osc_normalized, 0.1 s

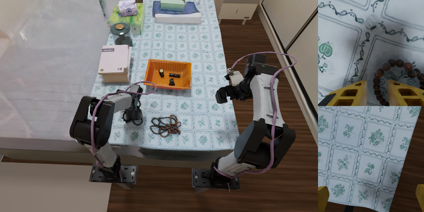R 315 -282 197, 27 9 -96, 25 -97 -1, 94. L 275 179 14, 10 8 -99, 35 -94 -4, 21. Camera -138 14 843, 52 3 -85, 5 -100 0

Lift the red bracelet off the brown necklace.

[0.000, 0.000, 0.000, 0.000, 0.000, 0.000, -1.00, 0.004, -0.003, 0.038, -0.001, -0.004, 0.000, 0.54]
